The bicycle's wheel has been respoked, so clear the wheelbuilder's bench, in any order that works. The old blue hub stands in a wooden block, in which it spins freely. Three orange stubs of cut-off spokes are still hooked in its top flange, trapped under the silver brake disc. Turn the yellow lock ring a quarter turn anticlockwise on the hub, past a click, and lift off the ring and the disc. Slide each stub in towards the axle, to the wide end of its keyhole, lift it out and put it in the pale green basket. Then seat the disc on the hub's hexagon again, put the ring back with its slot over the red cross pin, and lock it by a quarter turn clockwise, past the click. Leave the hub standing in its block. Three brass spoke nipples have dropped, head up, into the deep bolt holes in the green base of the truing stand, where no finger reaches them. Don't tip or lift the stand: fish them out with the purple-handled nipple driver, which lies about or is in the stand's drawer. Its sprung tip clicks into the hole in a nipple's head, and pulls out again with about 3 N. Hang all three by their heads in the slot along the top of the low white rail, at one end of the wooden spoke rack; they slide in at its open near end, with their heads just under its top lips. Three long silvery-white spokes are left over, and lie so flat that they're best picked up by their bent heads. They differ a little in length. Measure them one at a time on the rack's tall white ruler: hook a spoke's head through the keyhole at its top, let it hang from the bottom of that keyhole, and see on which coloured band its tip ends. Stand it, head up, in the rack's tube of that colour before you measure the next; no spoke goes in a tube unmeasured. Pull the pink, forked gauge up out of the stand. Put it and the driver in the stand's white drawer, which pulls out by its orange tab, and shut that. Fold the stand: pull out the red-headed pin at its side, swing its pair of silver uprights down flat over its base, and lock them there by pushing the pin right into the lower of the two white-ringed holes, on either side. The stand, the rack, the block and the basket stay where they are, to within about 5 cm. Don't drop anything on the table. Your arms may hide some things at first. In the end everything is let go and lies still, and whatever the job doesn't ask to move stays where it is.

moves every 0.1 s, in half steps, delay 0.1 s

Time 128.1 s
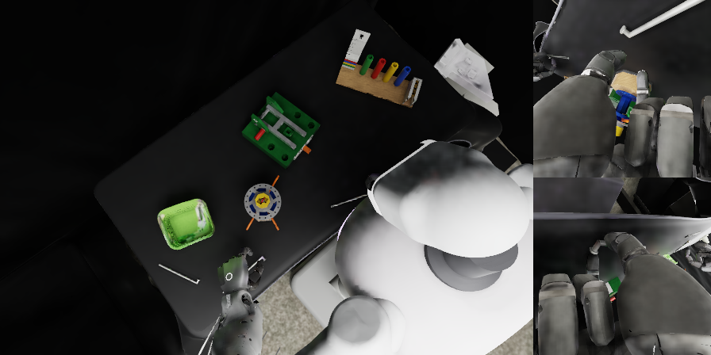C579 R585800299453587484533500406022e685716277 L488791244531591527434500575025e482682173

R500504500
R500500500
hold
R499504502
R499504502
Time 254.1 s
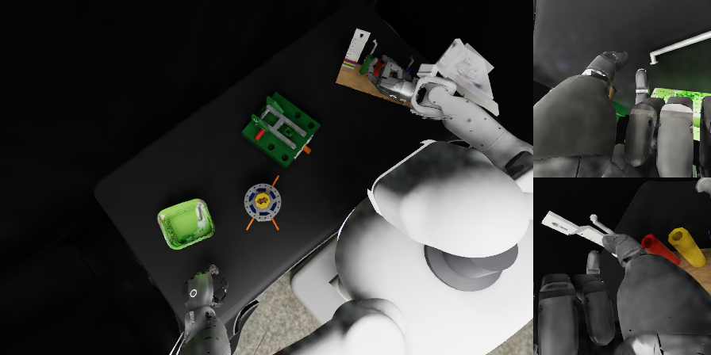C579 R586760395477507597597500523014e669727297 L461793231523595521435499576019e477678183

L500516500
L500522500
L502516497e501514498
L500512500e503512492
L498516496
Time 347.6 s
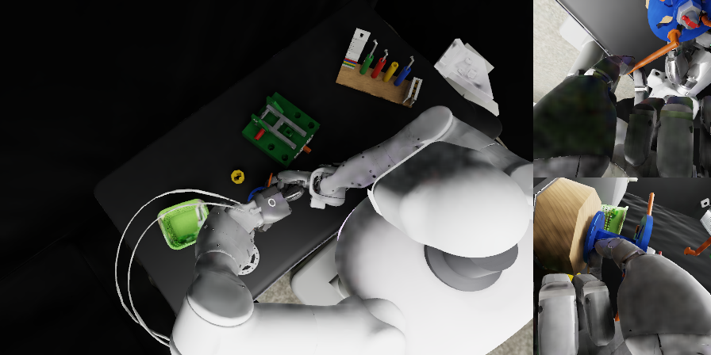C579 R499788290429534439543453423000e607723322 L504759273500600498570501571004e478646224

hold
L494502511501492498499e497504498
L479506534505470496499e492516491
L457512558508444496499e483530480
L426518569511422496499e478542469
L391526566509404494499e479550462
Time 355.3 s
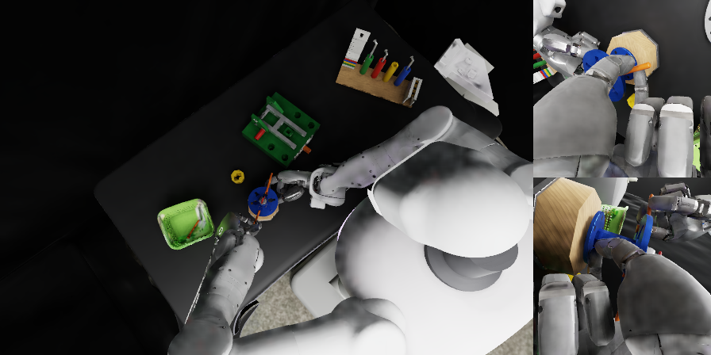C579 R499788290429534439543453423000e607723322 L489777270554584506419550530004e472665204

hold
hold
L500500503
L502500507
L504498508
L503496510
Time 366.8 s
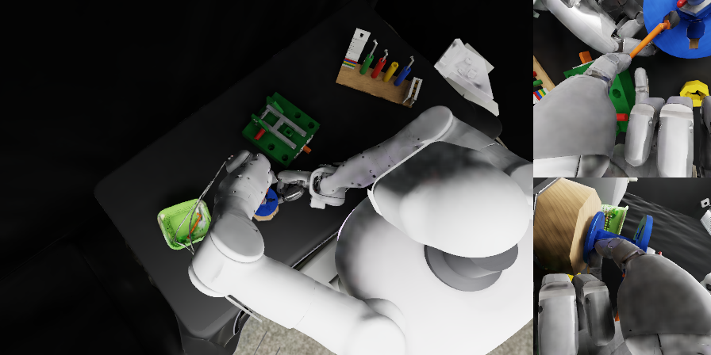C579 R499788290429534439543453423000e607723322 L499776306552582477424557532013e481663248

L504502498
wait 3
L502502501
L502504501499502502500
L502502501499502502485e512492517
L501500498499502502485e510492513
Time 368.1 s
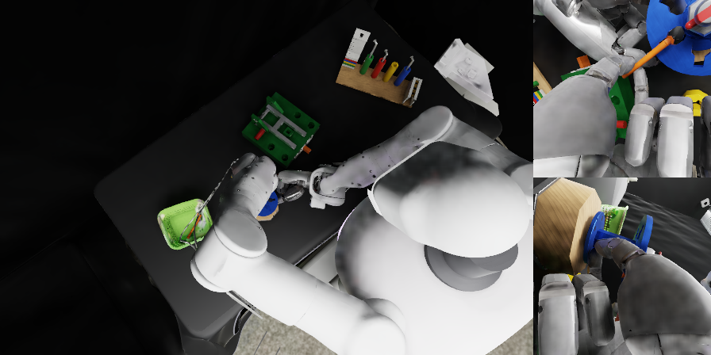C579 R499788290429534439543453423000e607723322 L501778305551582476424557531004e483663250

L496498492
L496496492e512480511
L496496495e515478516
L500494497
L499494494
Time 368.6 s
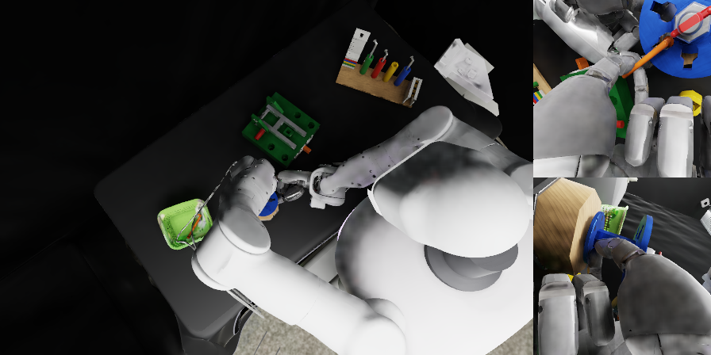C579 R499788290429534439543453423000e607723322 L500777303551583476423556531004e484660251

L497492498
L498490499
L500484500e513476510
L500478500e517470510
L502486501
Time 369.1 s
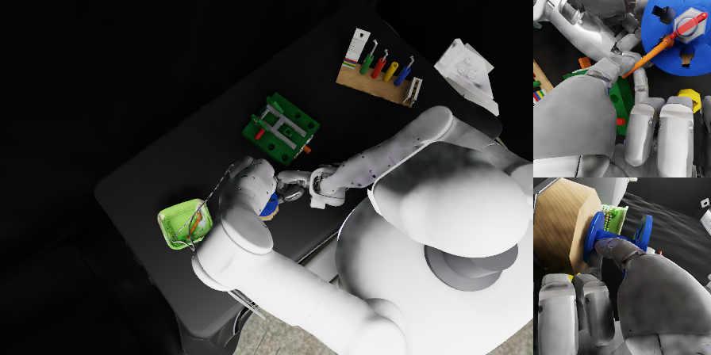C579 R499788290429534439543453423000e607723322 L500773302551583476423556531004e485656251

L500496500
hold
hold
L502490507
L504478511
L501454508
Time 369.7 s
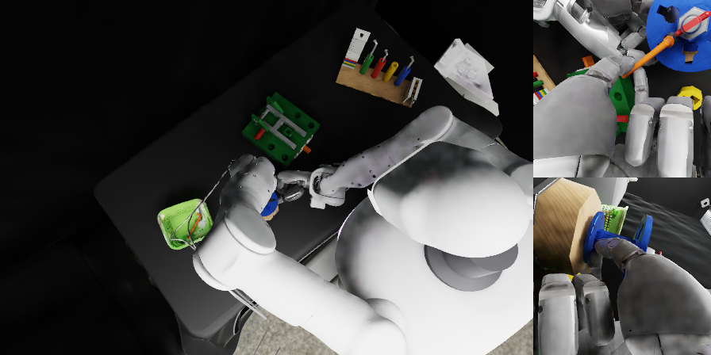C579 R499788290429534439543453423000e607723322 L500771303551583476424556531004e486653251

L498434503502500504498
L485436496506500512498e524434485
L476444492508500516498e530434487
L485470496504500508498
L497492500
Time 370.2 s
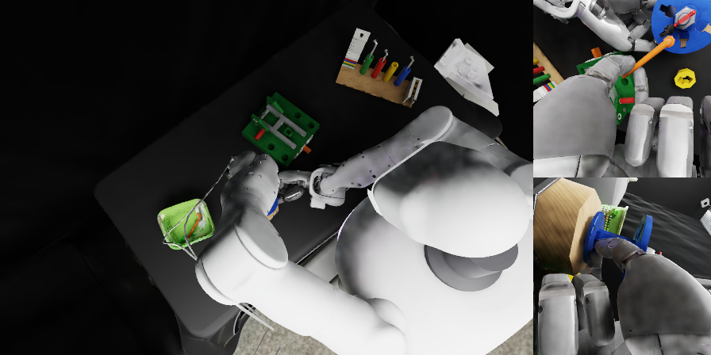C579 R499788290429534439543453423000e607723322 L497757303545587479419549533004e490641248

hold
hold
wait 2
L480506500504498505498e495504496
L425522494511494516498e481516486
L365542476518492526498e463532472
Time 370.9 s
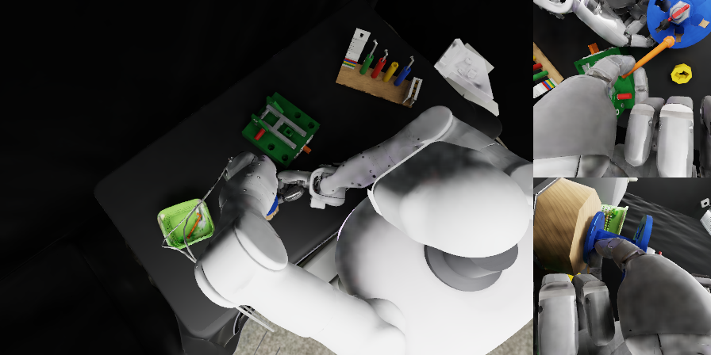C579 R499788290429534439543453423000e607723322 L493758302542589482417545533004e489641246

L328556449520492533498e454544461
L316562419518494539498e452552451
L329558394514500541498e455552446
L362550384509506534498e462548447
L404540398504508525498e474538455
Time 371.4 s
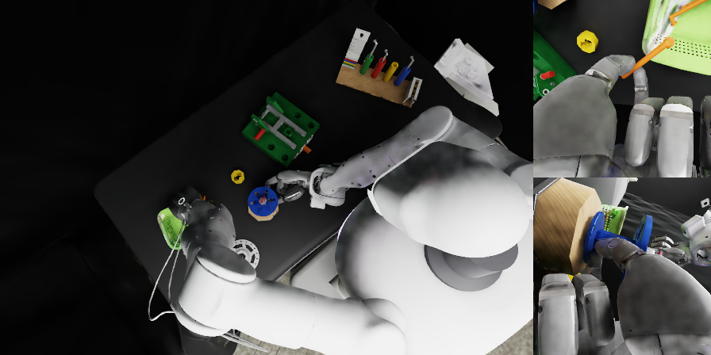C579 R499788290429534439543453423000e607723322 L448772283509600499407509536004e478652235

L449524434501504516498e485524474
L484508475e496508489
L496502495
hold
hold
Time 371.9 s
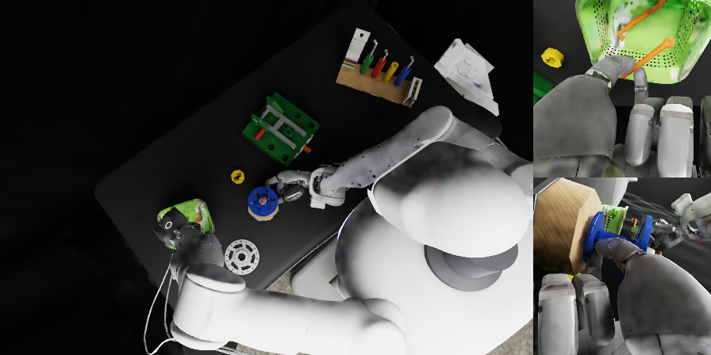C579 R499788290429534439543453423000e607723322 L438776271499600500408499538004e475658230

hold
L500510503e499510502
L498538506e494536508
L498570503500502500498e490564513
L502586497e492578511
L506580492e495572506
L506554489e498548503
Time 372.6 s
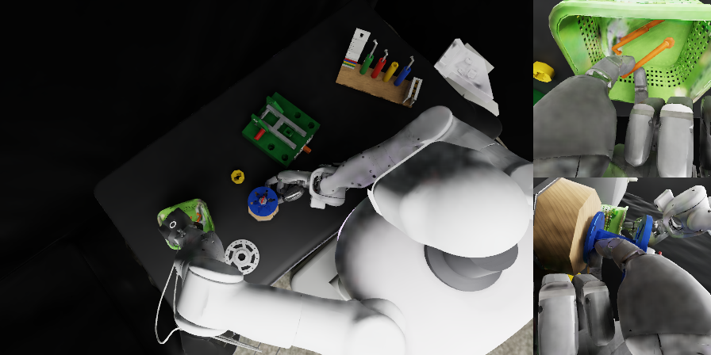C579 R499788290429534439543453423000e607723322 L437791272499600500408499539004e473670232

L503522492e500518500
hold
hold
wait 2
L500500500498498499514
L500500500498498499514
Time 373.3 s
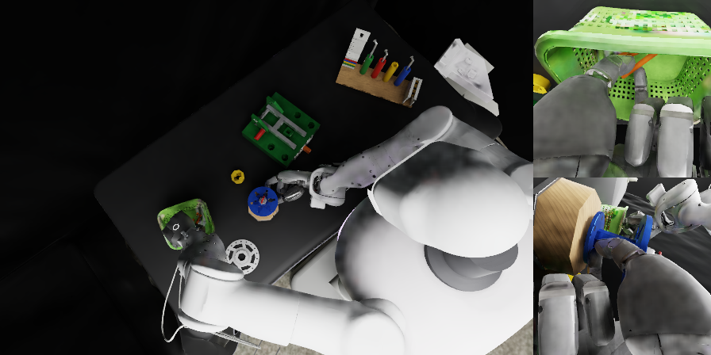C579 R499788290429534439543453423000e607723322 L438796271499600500408500539004e473675232

L499500502500500500508
hold
hold
hold
hold
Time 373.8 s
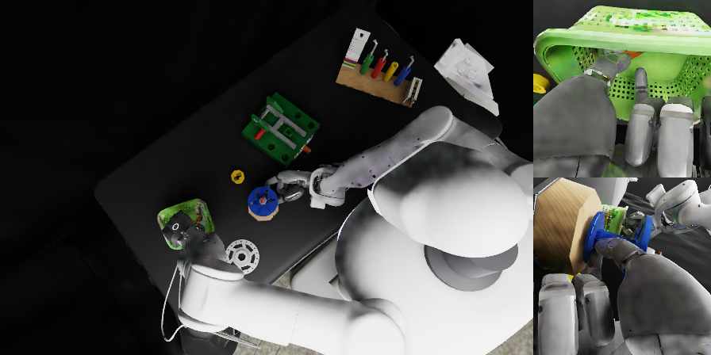C579 R499788290429534439543453423000e607723322 L438796271499600500408500539013e473674232

L500488500
L500476500
L499448502
L499426502
L499414502
L504412498502502501500
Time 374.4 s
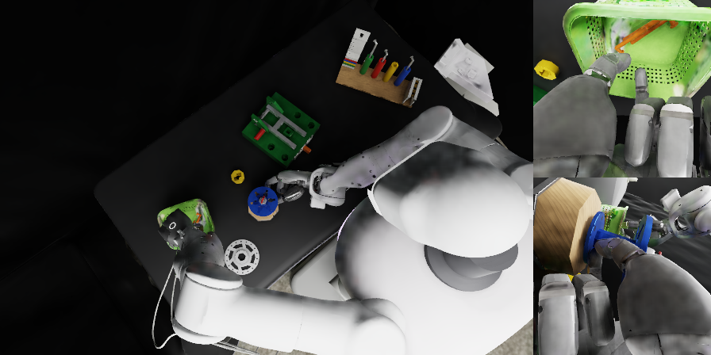C579 R499788290429534439543453423000e607723322 L438783271500600499408500539013e474663229

L529416484502518501521
L553422470500530500521
L550430473500528500524
L545438476500524500516
L524466491502512501507
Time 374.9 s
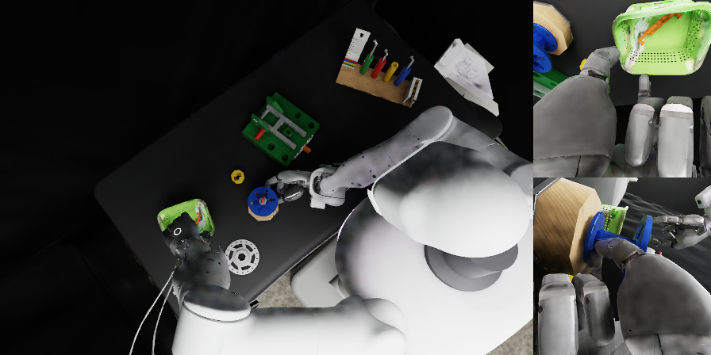C579 R499788290429534439543453423000e607723322 L449763264500600499417501556043e478644221

L503490502
hold
hold
L503504500500504500500e498504496
L510512497500510497500e493510492
L522526494498516496500e488520486
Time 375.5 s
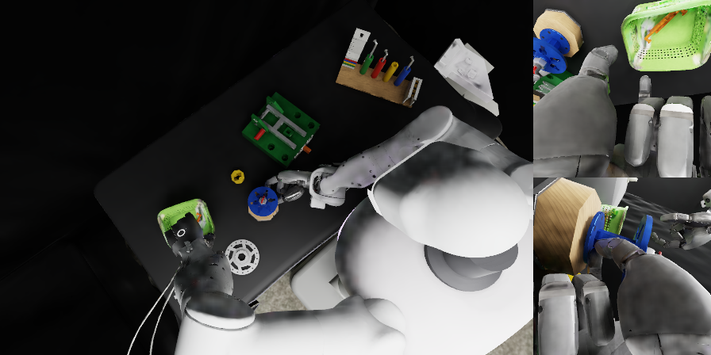C579 R499788290429534439543453423000e607723322 L452761264500600499421501561046e479642218

L532536491498522496500e483532480
L537544488501526496500e479538474
L543550482501530496500e480546470
L545552476501532496500e482548464
L546552472500534497500e484550461
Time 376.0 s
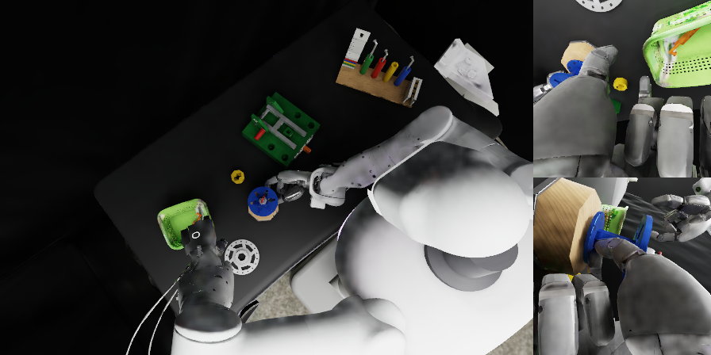C579 R499788290429534439543453423000e607723322 L461772261503600499438503579046e475650213

L545550466500532497500e487550458
L542548461501530498500e491548456
L538544459502530501500e495544456
L533540460500526503500e498540459
L528534463500522503500e502534461
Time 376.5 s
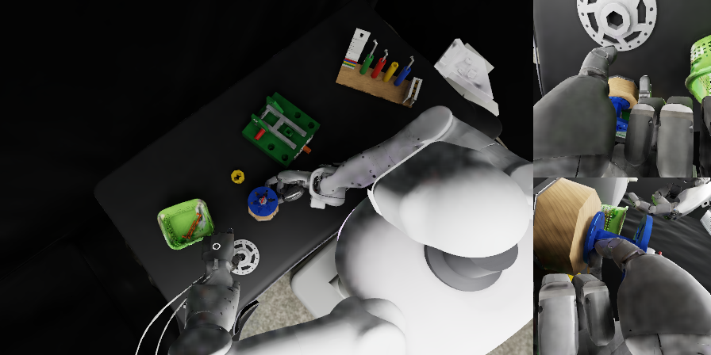C579 R499788290429534439543453423000e607723322 L473785251502600498468502595046e472663201

L524526465500518503500e504526468
L516520472499512502500e502518477
L506512485499506502500e502512487
L503504492e501504496
hold
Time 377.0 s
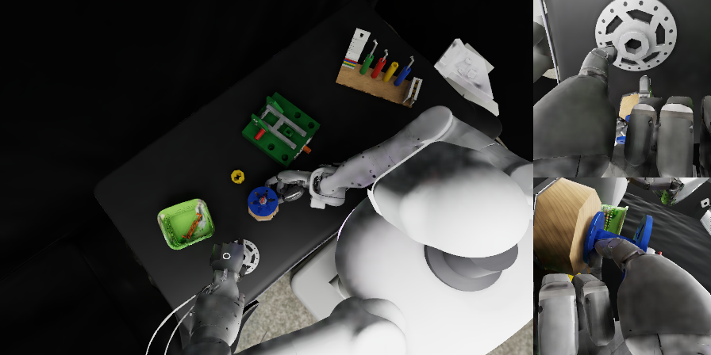C579 R499788290429534439543453423000e607723322 L477790245500600498477502597046e473669195

hold
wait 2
L497510500e498508506
L496532502e493528520
L501550498e492542527
L506544495e494536521
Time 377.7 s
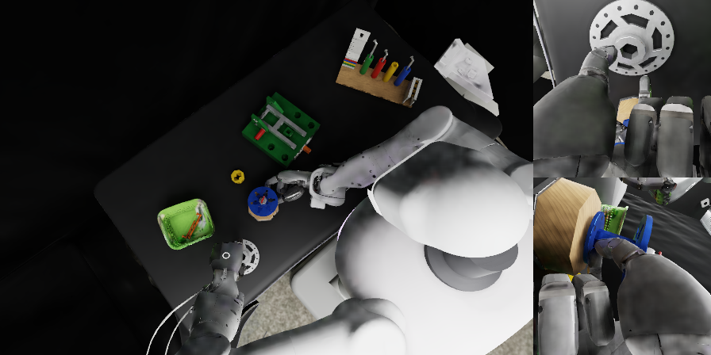C579 R499788290429534439543453423000e607723322 L476795246499600499478501597046e472672198

L506522495e498516509
L502506497
hold
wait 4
L500502500
hold
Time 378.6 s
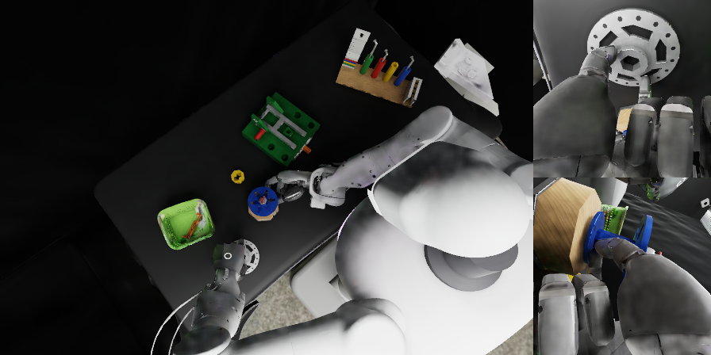C579 R499788290429534439543453423000e607723322 L476798245500600498477502597046e472676200

L500504500
L500504500
L500504500e502506491
L500504500e502506491
L501506496
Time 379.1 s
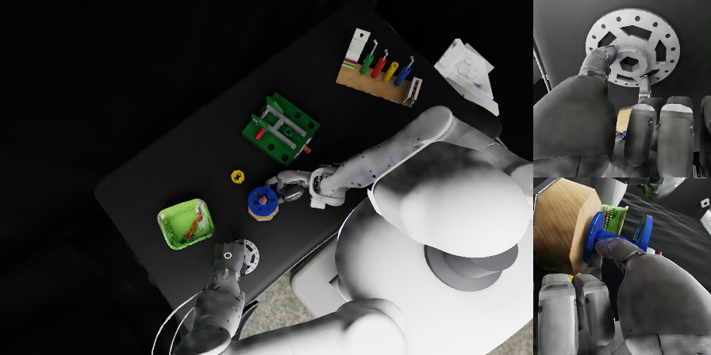C579 R499788290429534439543453423000e607723322 L476799245500600498477502597046e472676199

L500504500
L500504500
L500500500
L500500500
hold
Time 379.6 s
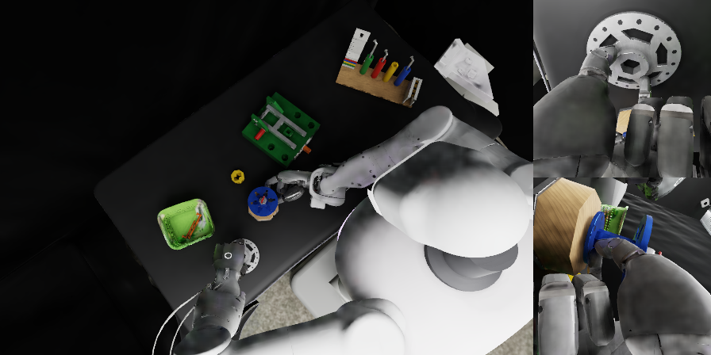C579 R499788290429534439543453423000e607723322 L477799245500600498477502597046e472677199

hold
L500502500500500500460
L500502500500500500460
L500500497500500500462
L500500497500500500463
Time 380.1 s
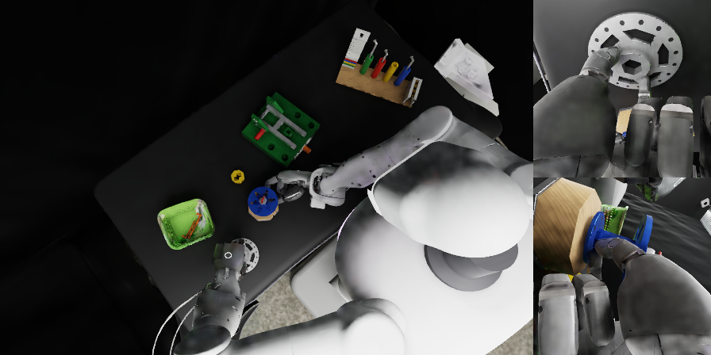C579 R499788290429534439543453423000e607723322 L476799245500600498477502597040e472677199

L500498500500500500463
L500492500
L500482500
L499474502
L498468503
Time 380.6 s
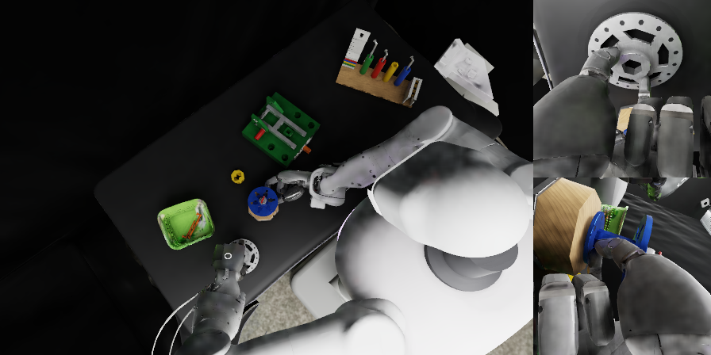C579 R499788290429534439543453423000e607723322 L477797245500600498477502597040e472675197

L498466503
L499462504
L499458504
L496474505e512492467
L495492506e505504484
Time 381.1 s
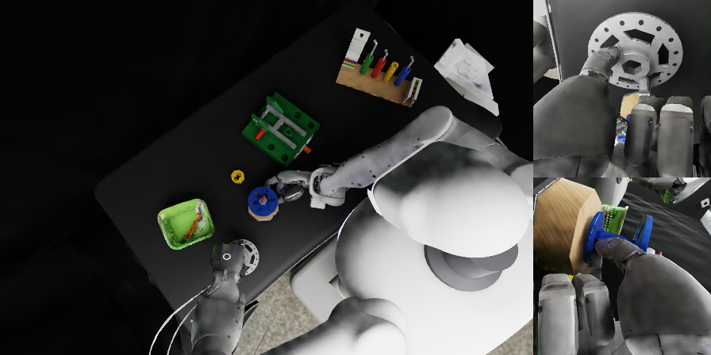C579 R499788290429534439543453423000e607723322 L477788245500600498477502597040e475670188

hold
hold
hold
L501470538508506496490e498488506
L506398615523520490490e497460520
L515338656532530487490e500436527
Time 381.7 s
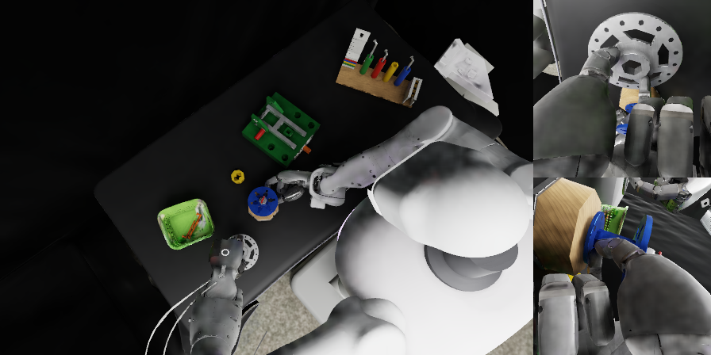C579 R499788290429534439543453423000e607723322 L477782252503600503482498598040e475668187

L515360616526526492490e503444520
L505440546511510498490e502476507
L501490508
hold
hold
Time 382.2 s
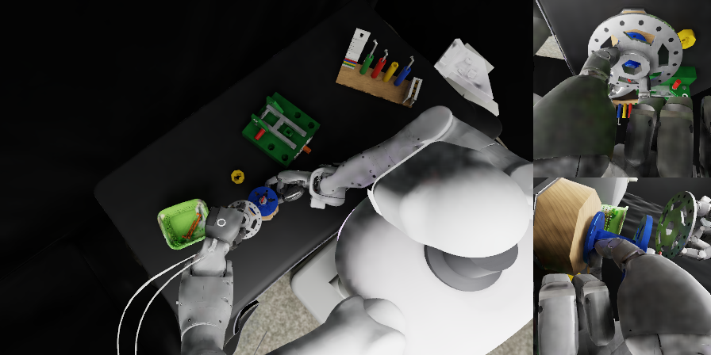C579 R499788290429534439543453423000e607723322 L479761271510598516494485599040e475659192

hold
L503496512499498502490e497496510
L517492540489492504490e492484537
L542494564480488507490e490476567
L564498565476490509490e489478584
L572504547477494510490e494486581
